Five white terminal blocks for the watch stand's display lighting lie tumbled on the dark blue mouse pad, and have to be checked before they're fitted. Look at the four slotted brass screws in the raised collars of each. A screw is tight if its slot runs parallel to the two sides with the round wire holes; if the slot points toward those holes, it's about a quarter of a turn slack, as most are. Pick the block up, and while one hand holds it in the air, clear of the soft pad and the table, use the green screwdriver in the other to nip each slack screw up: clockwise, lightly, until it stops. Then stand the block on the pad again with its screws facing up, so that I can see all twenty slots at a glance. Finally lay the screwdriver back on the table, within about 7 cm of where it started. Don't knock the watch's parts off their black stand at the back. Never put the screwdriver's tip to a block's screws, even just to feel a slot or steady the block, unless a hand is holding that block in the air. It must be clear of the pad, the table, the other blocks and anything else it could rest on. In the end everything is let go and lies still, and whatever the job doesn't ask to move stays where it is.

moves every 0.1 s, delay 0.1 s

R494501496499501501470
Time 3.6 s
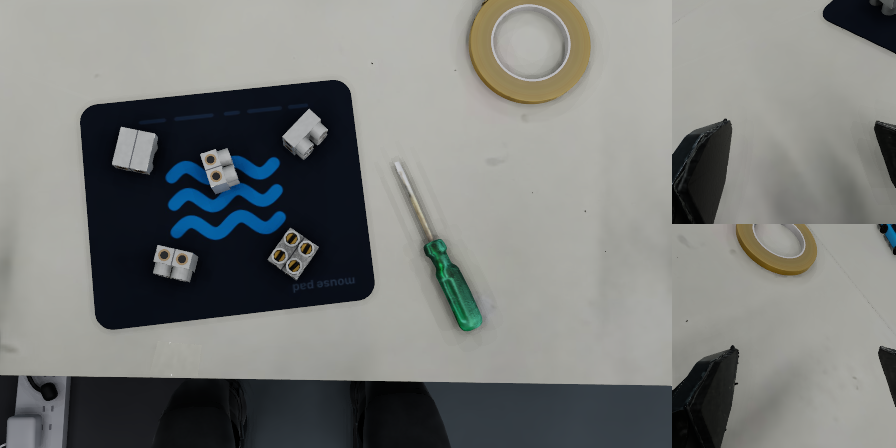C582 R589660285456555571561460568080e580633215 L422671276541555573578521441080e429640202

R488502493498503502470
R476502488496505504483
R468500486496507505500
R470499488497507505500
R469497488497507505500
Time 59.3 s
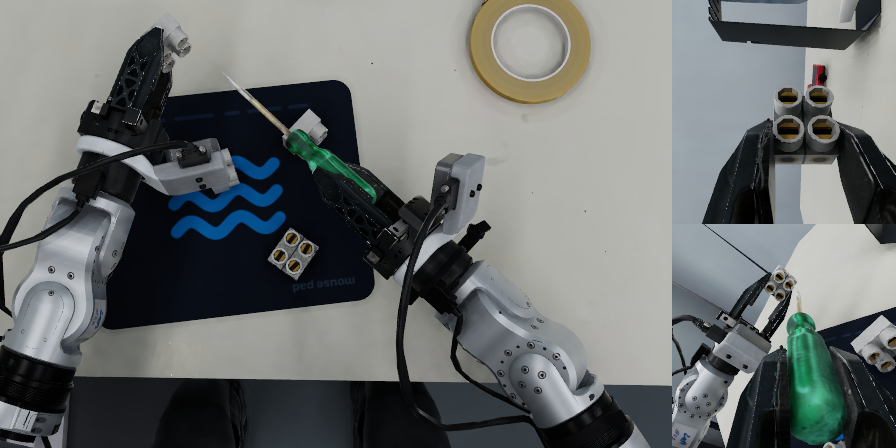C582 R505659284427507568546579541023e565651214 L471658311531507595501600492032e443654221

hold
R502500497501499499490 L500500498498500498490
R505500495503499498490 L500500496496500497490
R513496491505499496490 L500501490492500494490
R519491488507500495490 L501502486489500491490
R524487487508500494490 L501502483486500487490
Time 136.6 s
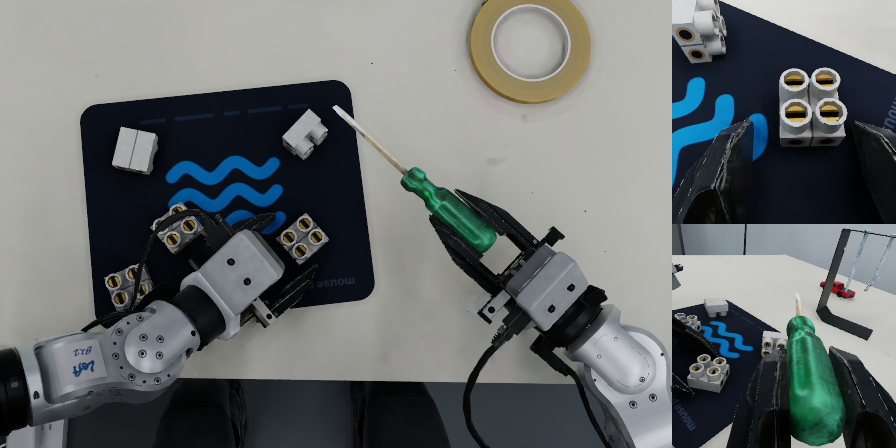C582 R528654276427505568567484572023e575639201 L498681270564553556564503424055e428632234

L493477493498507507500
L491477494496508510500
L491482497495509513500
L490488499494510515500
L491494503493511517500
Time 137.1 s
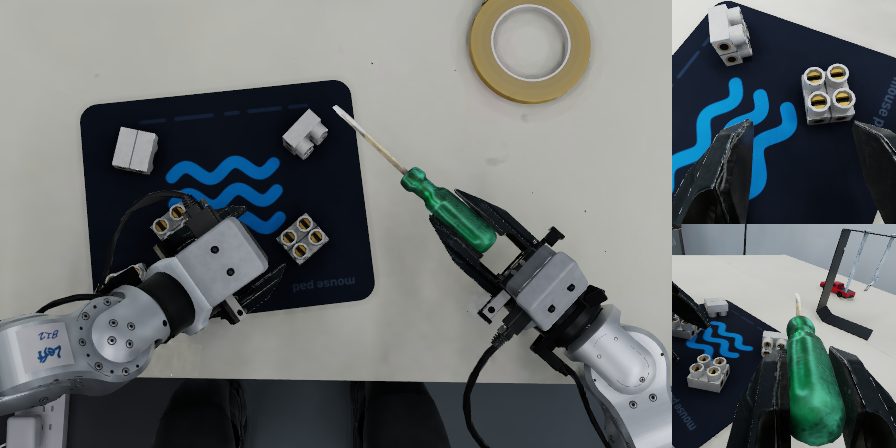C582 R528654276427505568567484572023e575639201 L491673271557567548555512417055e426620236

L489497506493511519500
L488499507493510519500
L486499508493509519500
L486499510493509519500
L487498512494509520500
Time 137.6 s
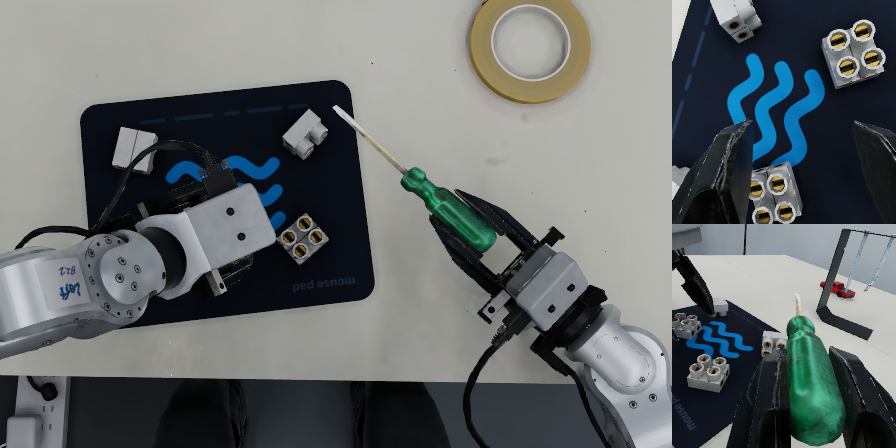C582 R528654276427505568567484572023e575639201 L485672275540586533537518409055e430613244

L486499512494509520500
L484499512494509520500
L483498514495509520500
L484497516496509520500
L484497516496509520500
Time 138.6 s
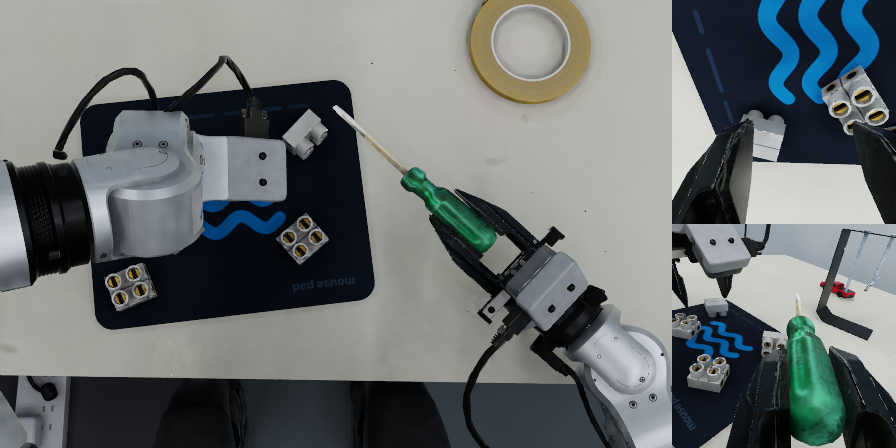C582 R528654276427505568567484572023e575639201 L471671284486598510498510401055e449603258

L489496513498507513500
L491496512499506511500
L493495512499506510500
L495495513499506510500
L495495511500504507500
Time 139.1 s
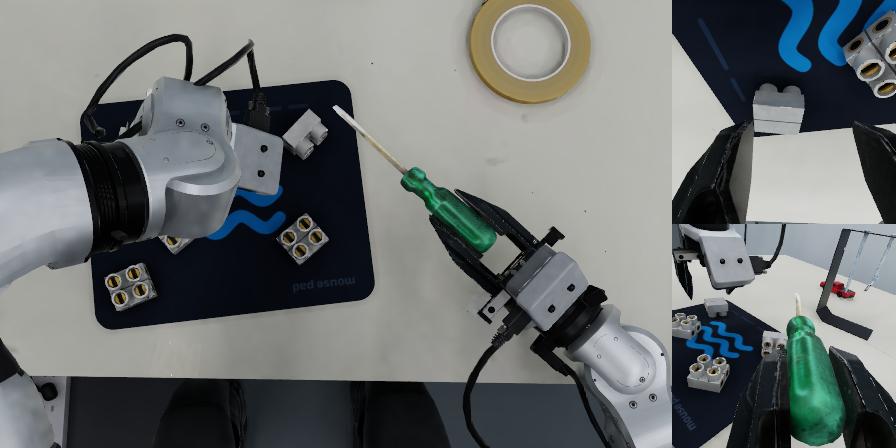C582 R528654276427505568567484572023e575639201 L467670287468594507487503401055e456600261

L496495510500504507500
L496494510500505508500
L497494511500505507500
L496494510501504506500
L497494509501503505500
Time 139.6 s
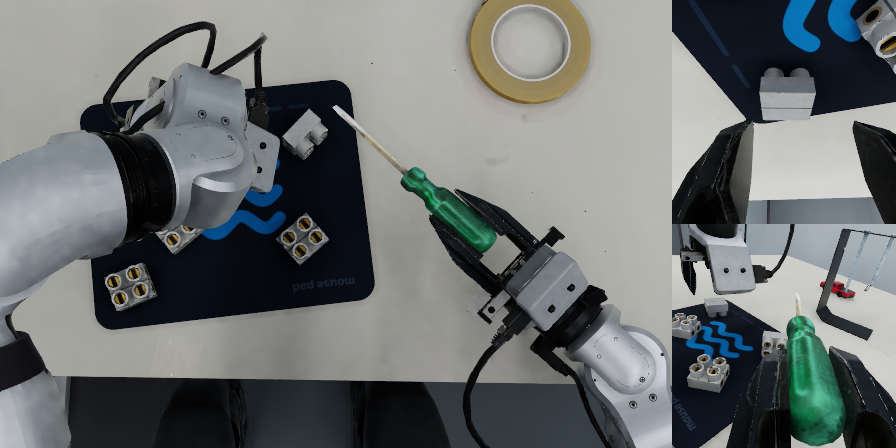C582 R528654276427505568567484572023e575639201 L464670289459591506482499402055e460600262

L499494508501503503500
L500494507
L501495506
L501495506
L501494506
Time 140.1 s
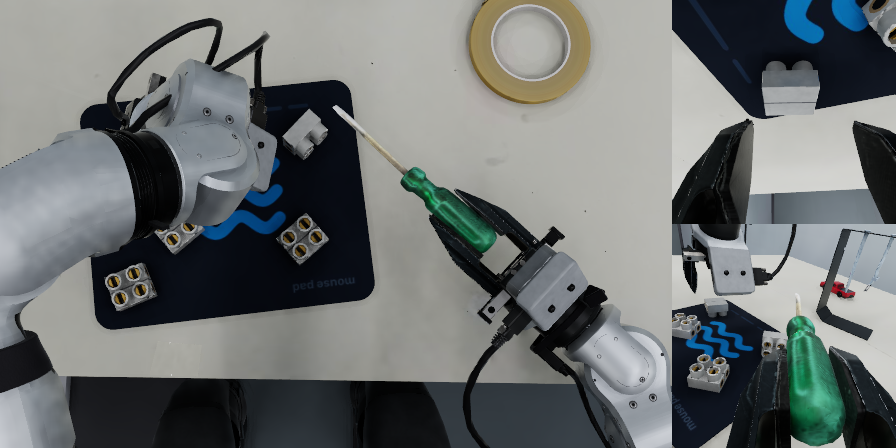C582 R528654276427505568567484572023e575639201 L464670289457590506481498402055e461600262

L501495506
L501496504
L501498503
L501499502
L501499501
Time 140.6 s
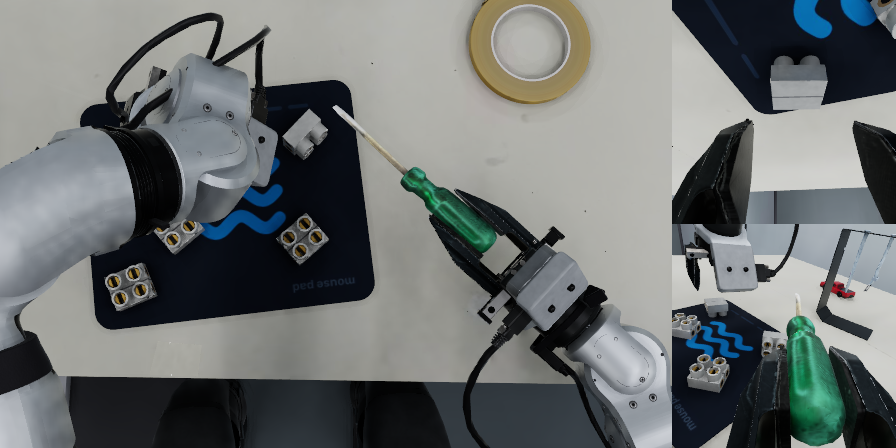C582 R528654276427505568567484572023e575639201 L464669291457590508480499402055e461600262

hold
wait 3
L497510499500498500500
L495517500
L495516501
L496513502
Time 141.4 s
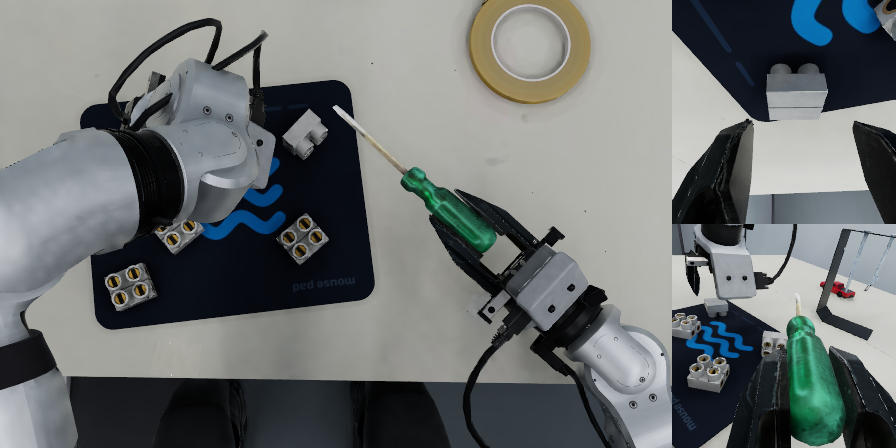C582 R528654276427505568567484572023e575639201 L463672290457590507481498402055e462602262

L496513502
L497514502
L497511502
L497509502
L497508501
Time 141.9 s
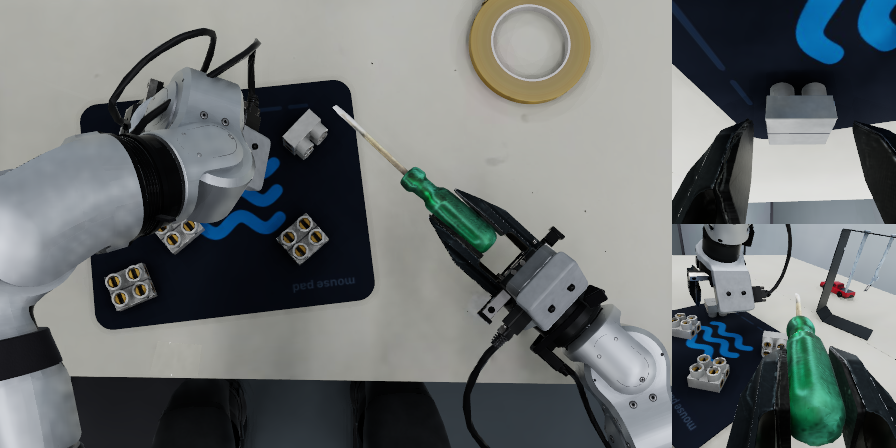C582 R528654276427505568567484572023e575639201 L462677290457590507482499402055e461606263

L497508501
L498509501
L498508501
L498505501
L498502500
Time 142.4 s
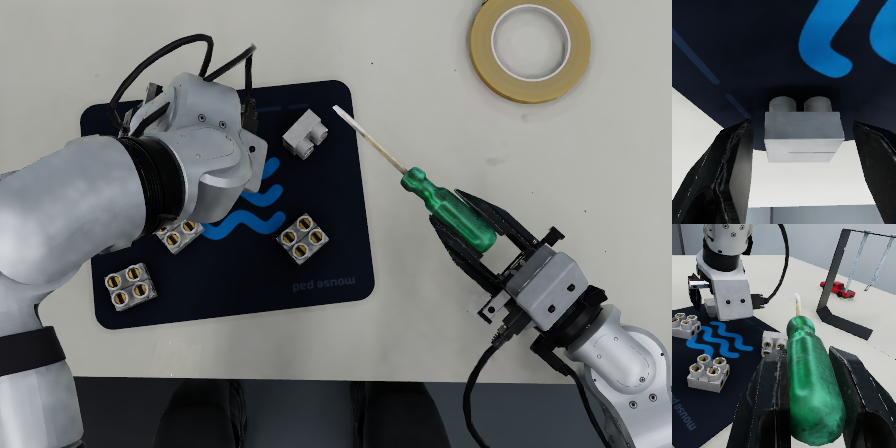C582 R528654276427505568567484572023e575639201 L461680291457590507482499402055e461608263

hold
L499502500
L499502500
hold
hold
hold
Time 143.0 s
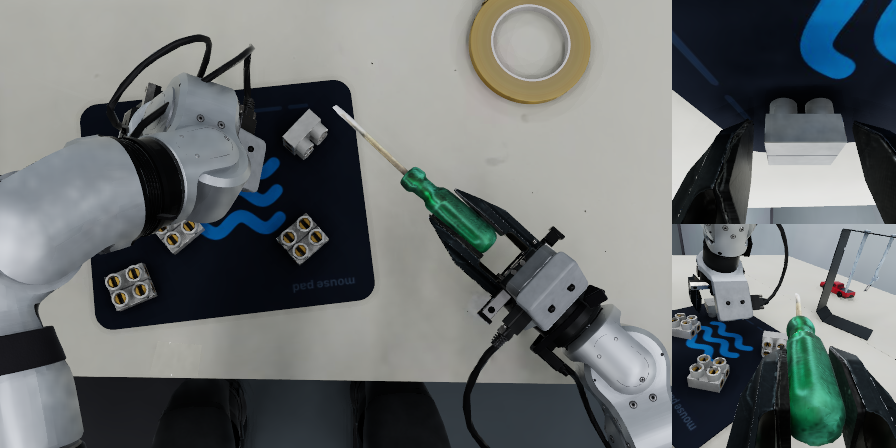C582 R528654276427505568567484572023e575639201 L461681291457590507482499402055e461609263

L500500500500499500460
L500500500500499500460
L500500500500499500460
L500500499499500500465
L500500499500500500465
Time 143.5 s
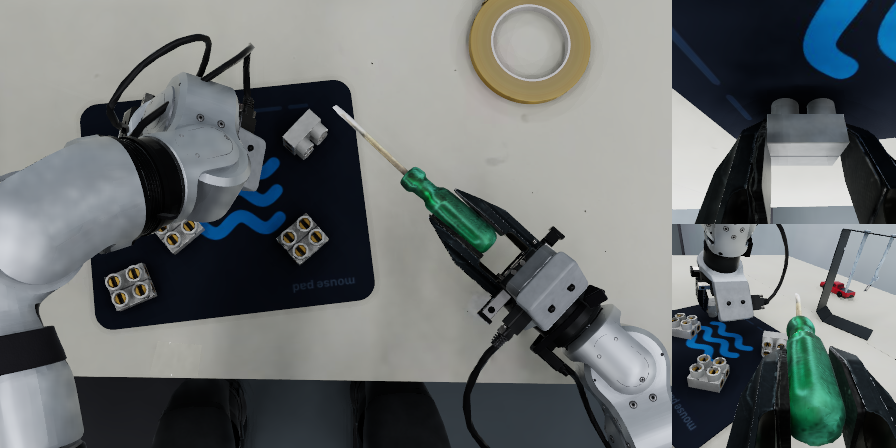C582 R528654276427505568567484572023e575639201 L461681291457590508482500402036e461609263

L500500499500500500465
L500496499500499498490
L500491499500498496490
L502486499500498492490
L503483500501497488490
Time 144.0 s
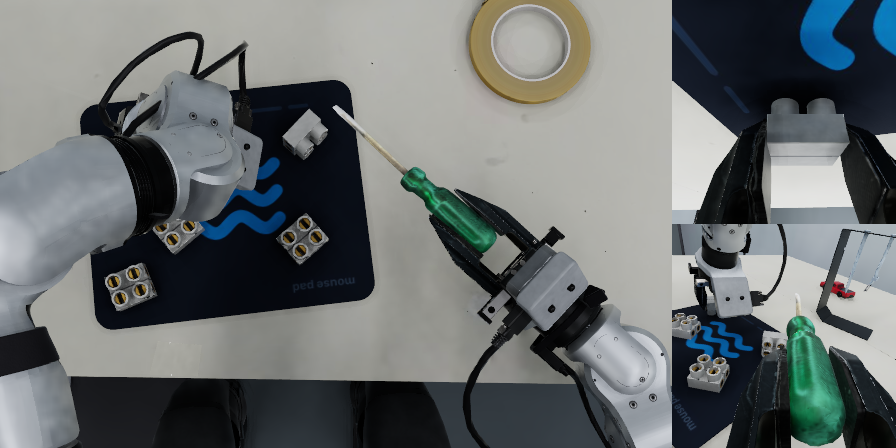C582 R528654276427505568567484572023e575639201 L460679291460591507484501401036e458607262

L505483499501496483490
L507484499501496480490
L508488500502496478490
L510493501502496476490
L510496501502496476490
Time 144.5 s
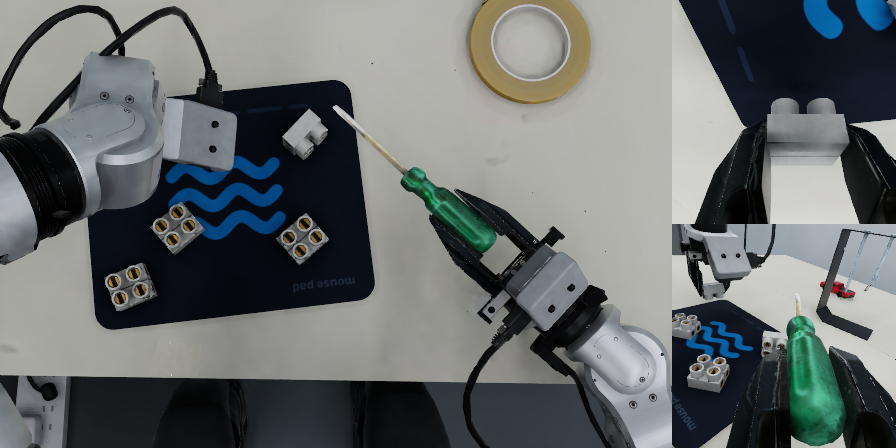C582 R528654276427505568567484572023e575639201 L460673290482598506493505400036e447602258

L511498500502496476490
L511498501503496475490
L512497502503496475490
L511496503503496475490
L511495504504495475490
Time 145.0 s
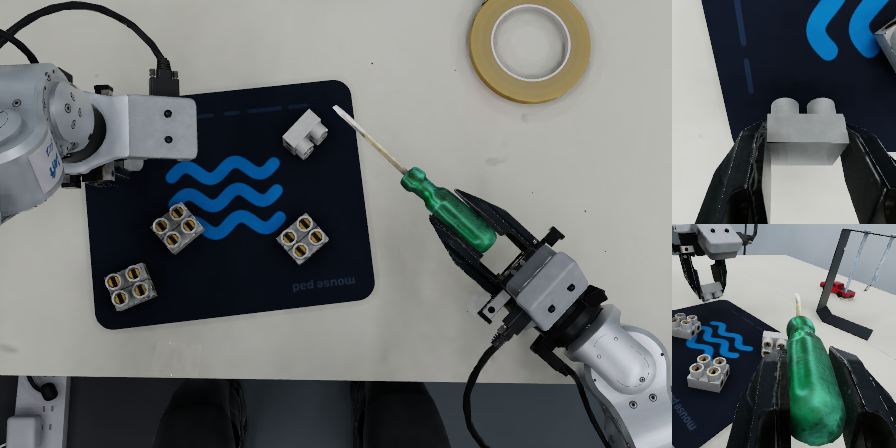C582 R528654276427505568567484572023e575639201 L461674289515599508505508400036e436604250

L510494504504495475490
L511493505504495475490
L511492505505495474490
L509491506505494474490
L508489507505494474490
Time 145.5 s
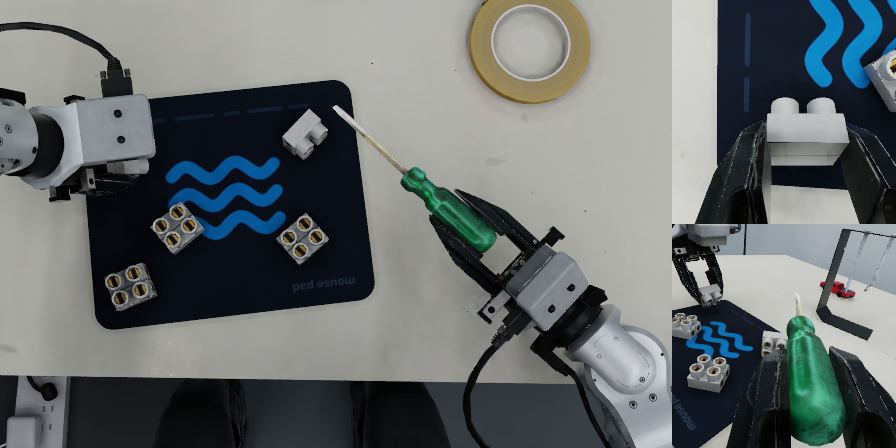C582 R528654276427505568567484572023e575639201 L462675288549586514517506402036e430610244

L508488507505493474490
L507490507505493475490
L506491507505493475490
L505496508505493477490
L505498508505494479490
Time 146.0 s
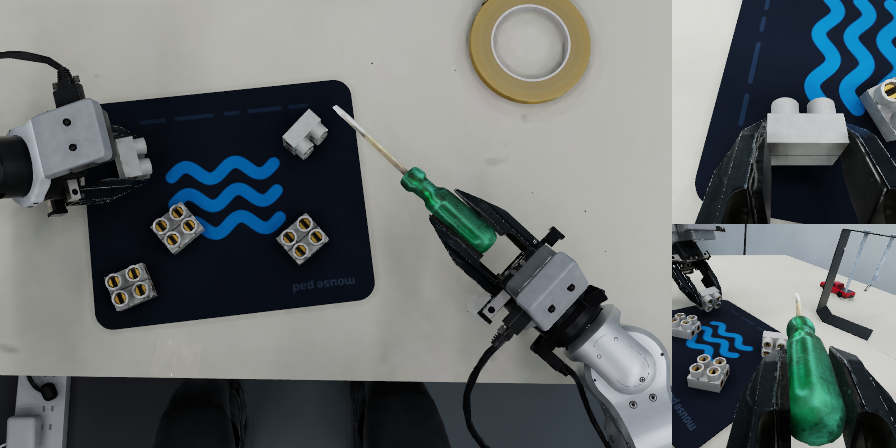C582 R528654276427505568567484572023e575639201 L464677288573565522528501404036e428617241

L502496509505496486490
L501496509505496490490e502516497
L500498507504497492490e502514497
L501501505503497493490
L500499506503498494490
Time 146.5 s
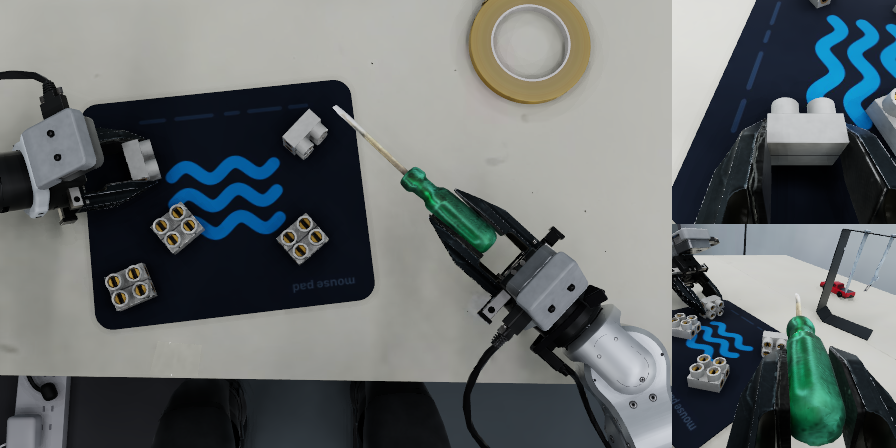C582 R528654276427505568567484572023e575639201 L466679289580553526532499405036e429625240

L499501505502497495490
L499504504501497495490
L499504503500497497490
L499503503500497498490
L499503502499497499490
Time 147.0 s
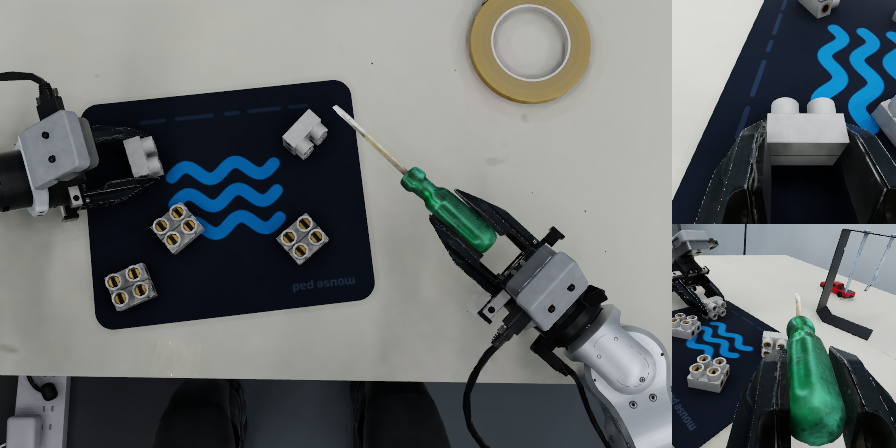C582 R528654276427505568567484572023e575639201 L466679290583548527531500405036e431629241

L499503502499496499490
L499503502499496499490
L499503502499496499490
L499503502499496499490
L499503502499496499490
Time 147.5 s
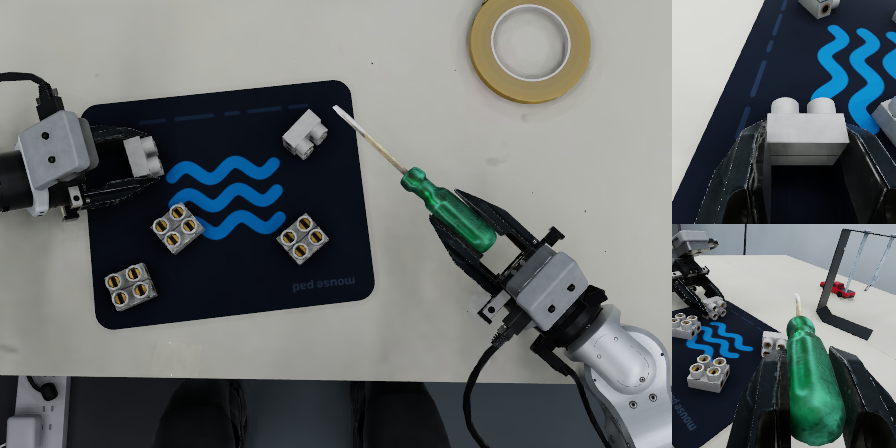C582 R528654276427505568567484572023e575639201 L466679290583548527531501405036e431629241

L499503502498497499490
L499503502498497499490
L499503502498497500490
L499503502499496500490
L499503502499496500490
L498503501499497500490
L498502501
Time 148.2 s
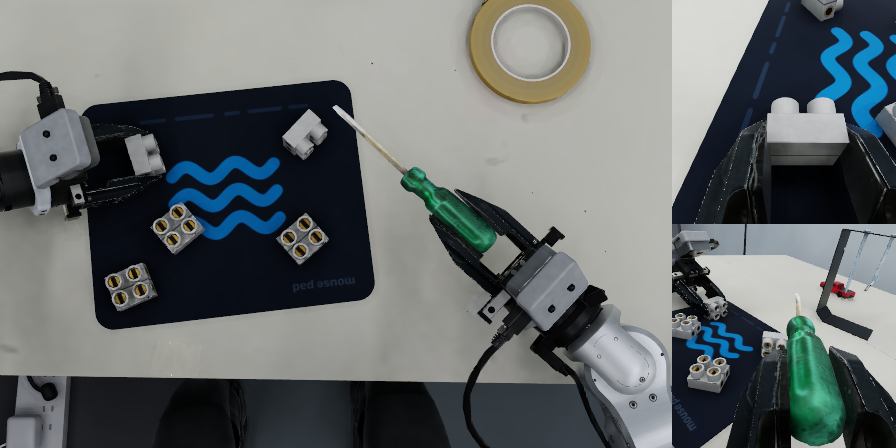C582 R528654276427505568567484572023e575639201 L466679290583547528532500405036e431629241

L498502501
L498503500499498500521
L498503500499498500521
L498502500499498500517
L499498502
L499498501
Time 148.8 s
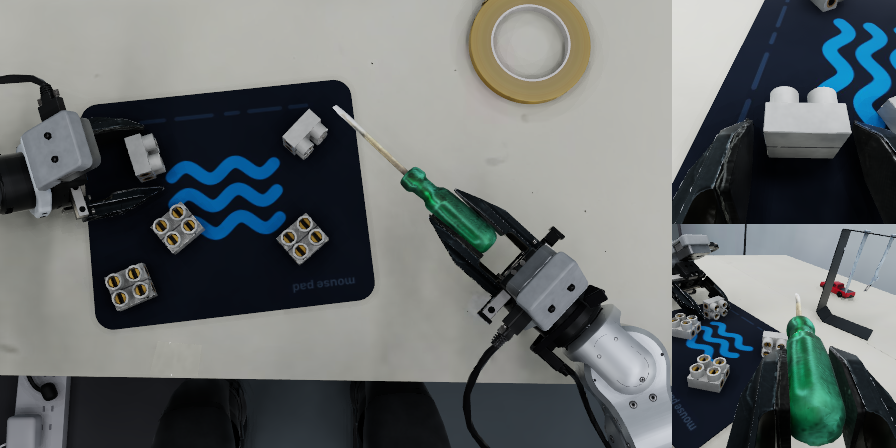C582 R528654276427505568567484572023e575639201 L466681290582549529533499406055e431629241

L499498501
L500498501
L495493499500499501500
L491488498499499502500
L488482496497500507500
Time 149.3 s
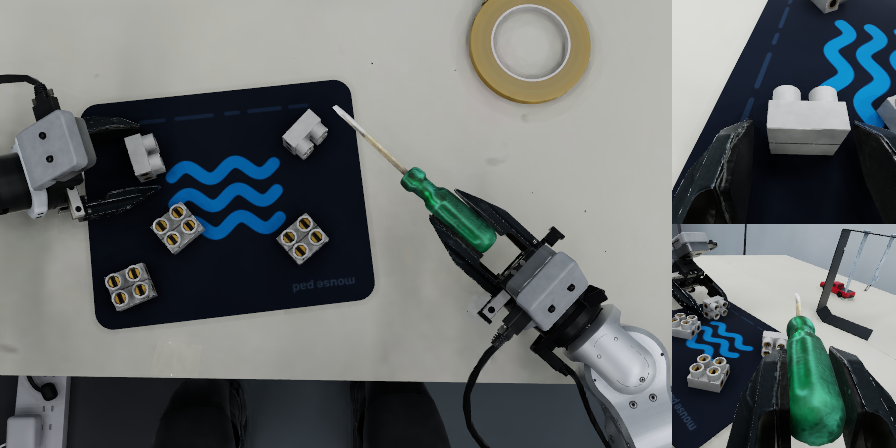C582 R528654276427505568567484572023e575639201 L463678290581550531535500406055e430626240

L487480493495500511500
L490485492492501516500
L497492493490501518500
L502500495490501521500
L502504496490500523500
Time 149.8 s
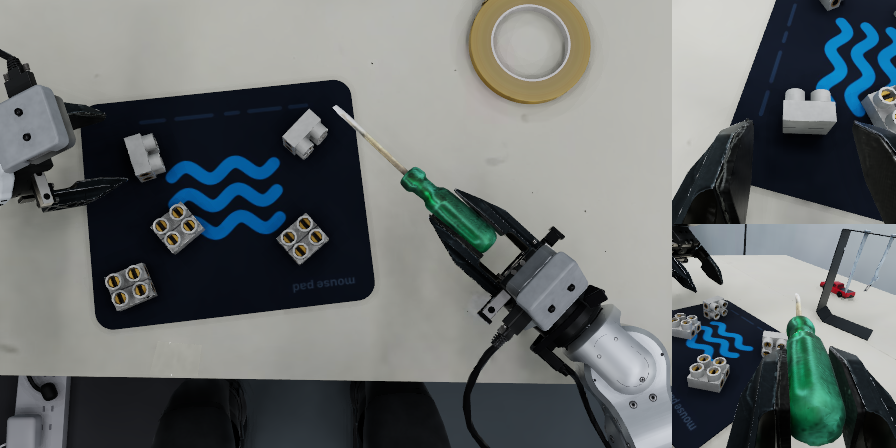C582 R528654276427505568567484572023e575639201 L460670290571566527535500406055e426614238

L502505496490500524500
L501505497490500524500
L501504498491500524500
L501503499491500524500
L500502500491500524500
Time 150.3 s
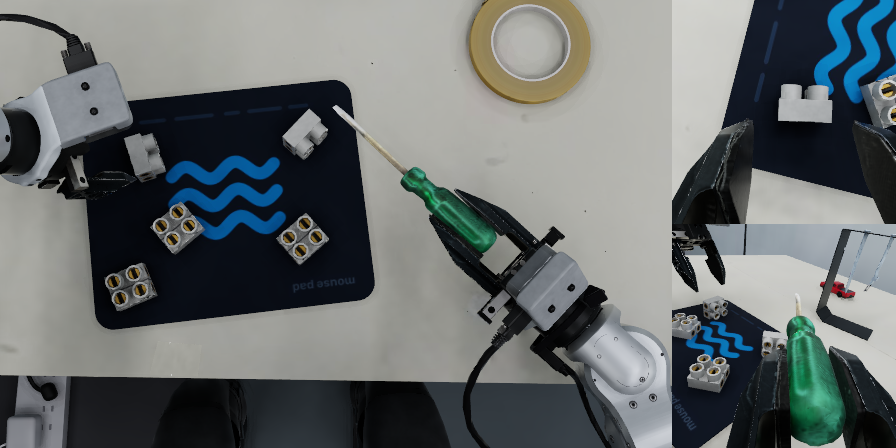C582 R528654276427505568567484572023e575639201 L462670289545588515535498406055e429607243

L498501501492499525500
L498500502492499525500
L498499502493499525500e527498524
L497498503493499524500e530500523
L496495506494499524500
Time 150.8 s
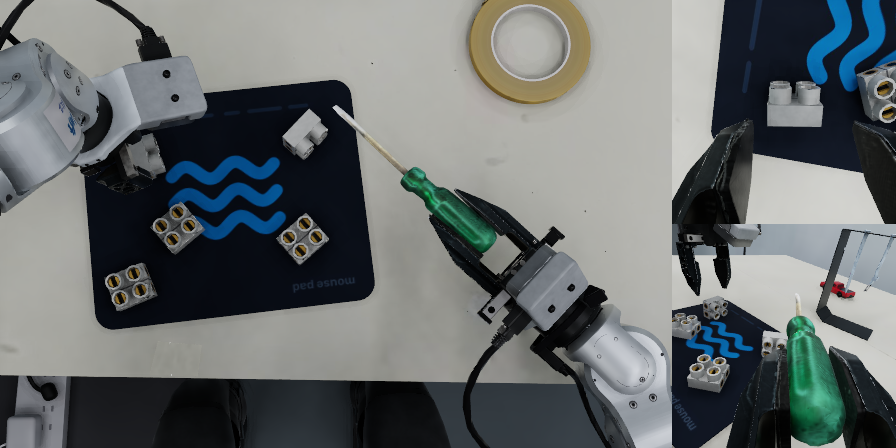C582 R528654276427505568567484572023e575639201 L464671288509600499534496406055e442605254

L498493508495499524500
L496494507495498524500
L495494507496498523500
L494494507497498522500
L493494508499499517500
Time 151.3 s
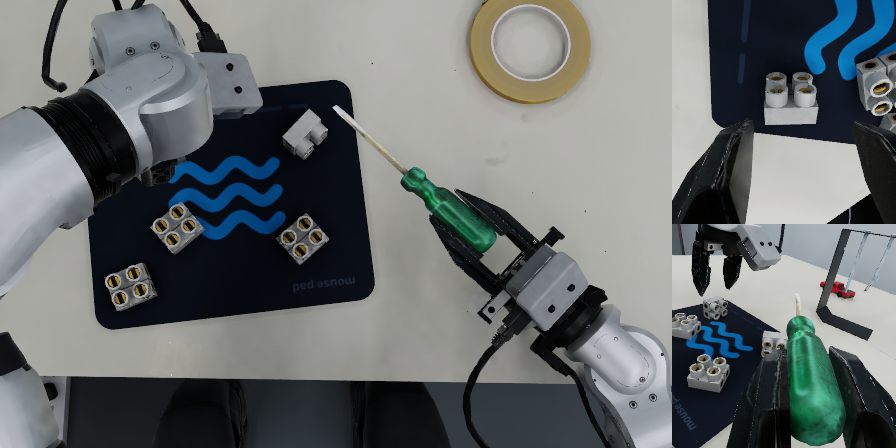C582 R528654276427505568567484572023e575639201 L466670289481597488534495406055e457605262

L493493508500499513500
L494493508501499508500
L496494508502500505500
L495495507503500503500
L496495507504501503500
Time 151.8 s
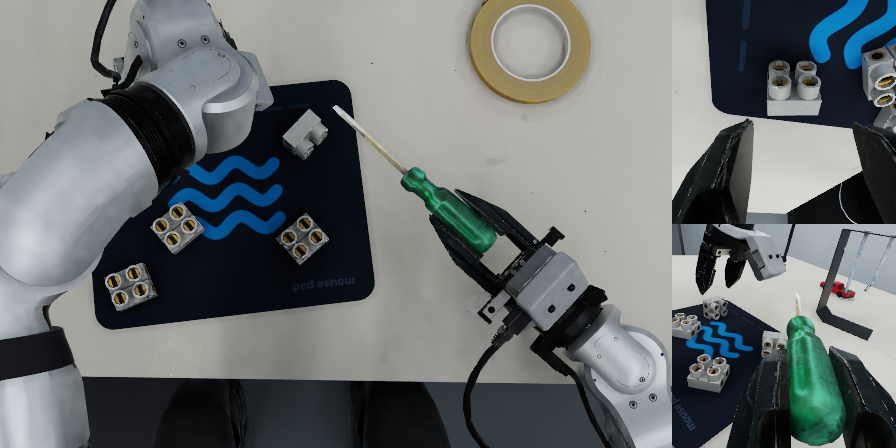C582 R528654276427505568567484572023e575639201 L465669289470594484536495407055e464606263

L497495506503501503500
L497495506503501503500
L497496505503501502500
L499498503
hold
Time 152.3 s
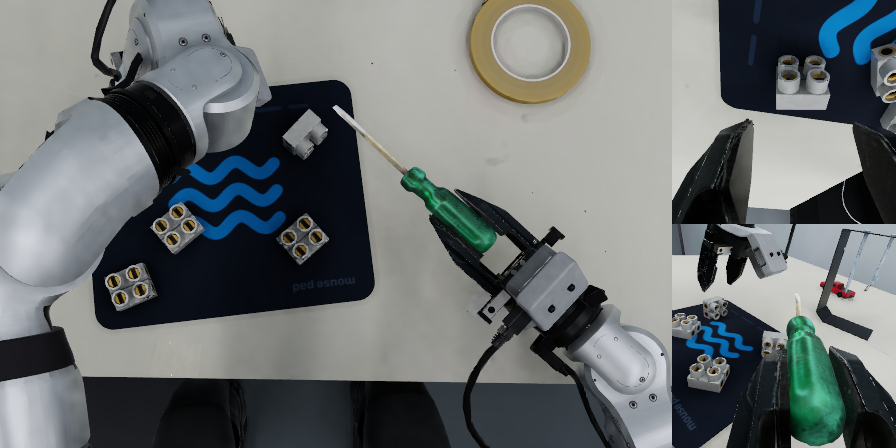C582 R528654276427505568567484572023e575639201 L465668290468594486535498406055e465606263

hold
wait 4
L499509498
L498516496
L498516494
L499515495
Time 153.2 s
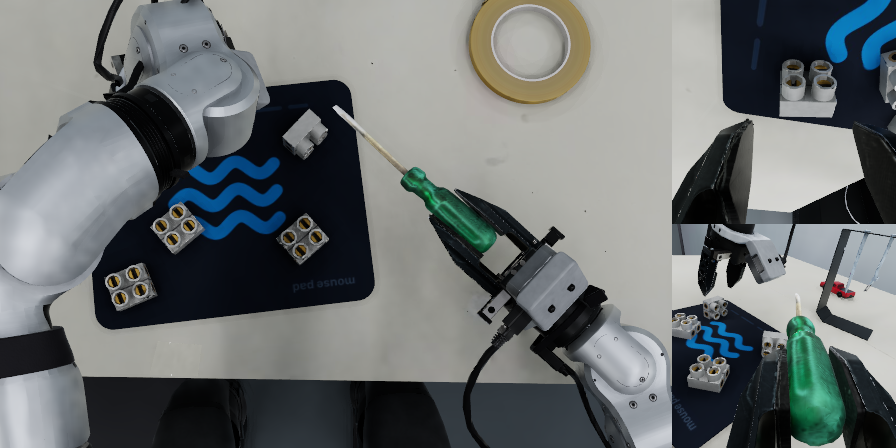C582 R528654276427505568567484572023e575639201 L464671291467594488535500406055e464607263

L499514496
L498514496
L500512497
L500511497
L500509497
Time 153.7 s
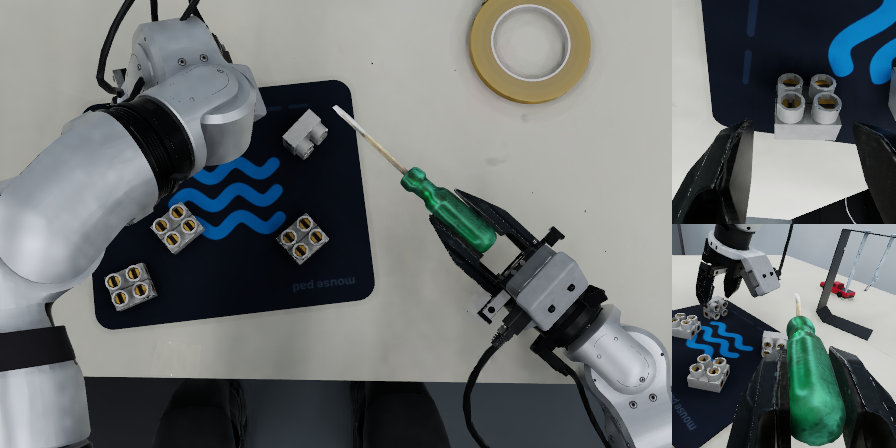C582 R528654276427505568567484572023e575639201 L463676290467594488535500406055e463611263

L500509497
L500510497
L500509497
L501506498
L501504498
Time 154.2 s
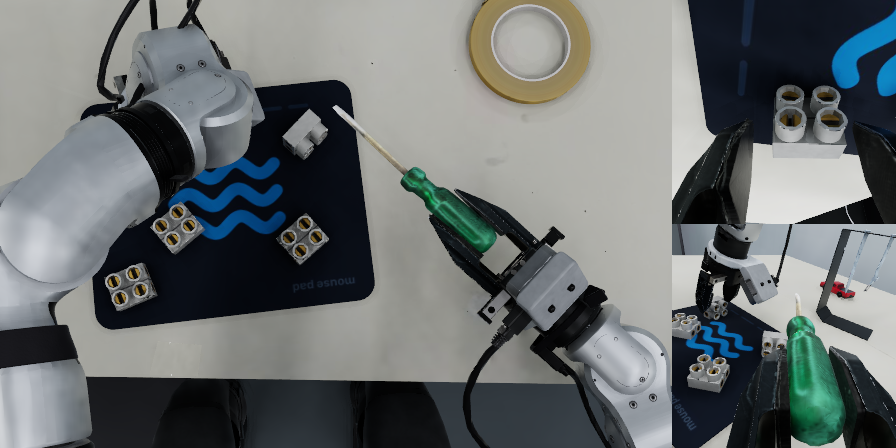C582 R528654276427505568567484572023e575639201 L463679290467594488535500406055e463613263

L501503498
L500503497
L500503497
L500502498
hold
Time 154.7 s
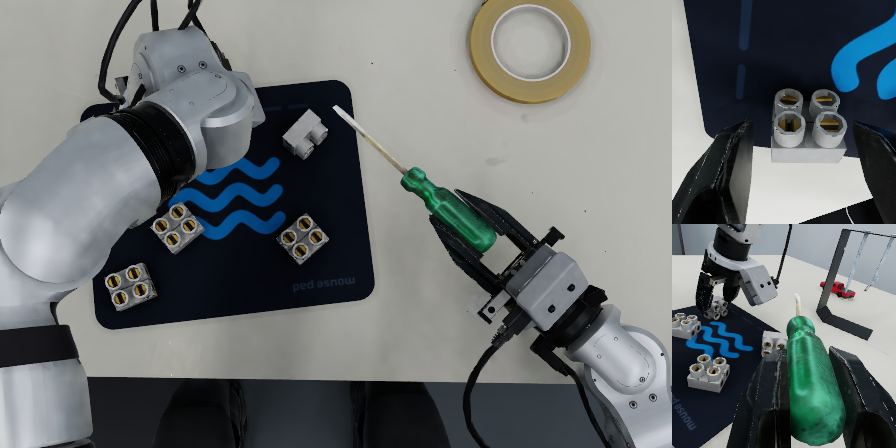C582 R528654276427505568567484572023e575639201 L463679289467594488535500406055e464613263

hold
hold
hold
L500500499499500500460
L500500499500501500460
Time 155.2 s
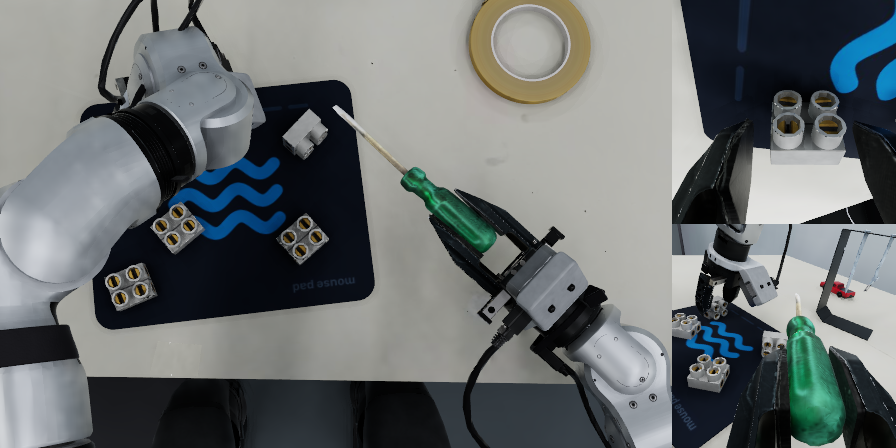C582 R528654276427505568567484572023e575639201 L463679289468594487535499406048e463613263

L500500500500500500460
L500500500500500500465
L500500500500500500465
L500500500500500500465
L500496500501502500490
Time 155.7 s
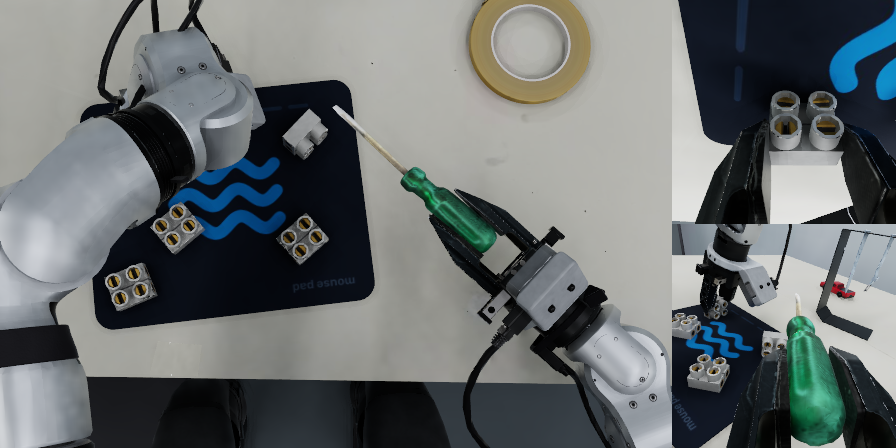C582 R528654276427505568567484572023e575639201 L463679289467594487534499406036e463612263

L500491500503503499490
L501485502506506498490
L503481504508508497490
L505479506511512497490
L506479508513515496490
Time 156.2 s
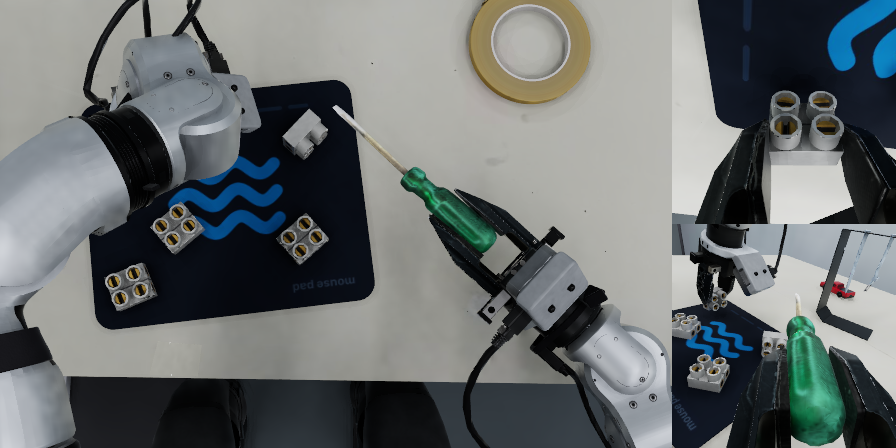C582 R528654276427505568567484572023e575639201 L462675290468595496528505404036e458609262

L508482511515517495490
L510486513516519495490
L511488515517519495490
L511488517517519495490
L512489517517519494490
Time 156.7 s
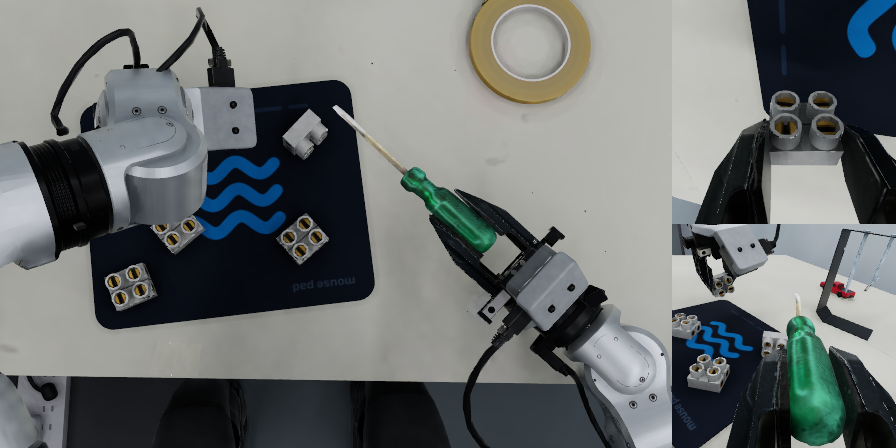C582 R528654276427505568567484572023e575639201 L463669294476594522506524403036e449604259

L512489517517520494490
L512489517517520494490
L512489517518520495490
L511490515517519495490
L512489515517519495490
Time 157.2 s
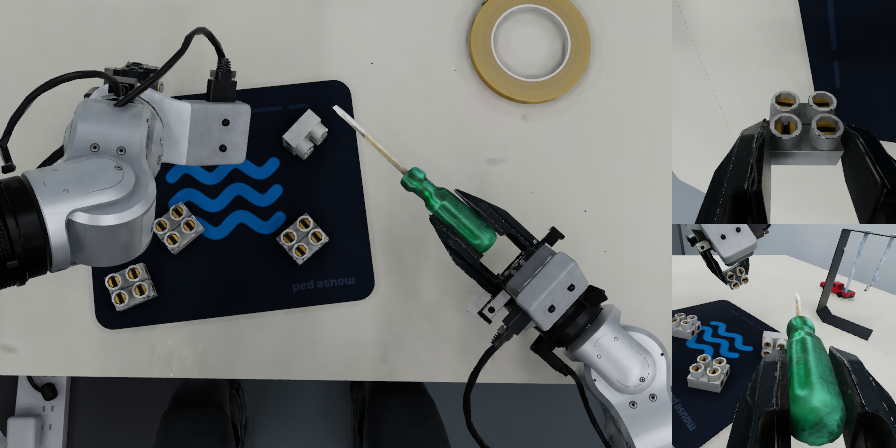C582 R528654276427505568567484572023e575639201 L465665301493586551482549415036e440603254

R494500502 L512488515517520495490
R487500504 L512489515518520495490
R474501507 L512489514517519495490
R464502509 L512489513516518495490
R470502506 L510490510511513496490
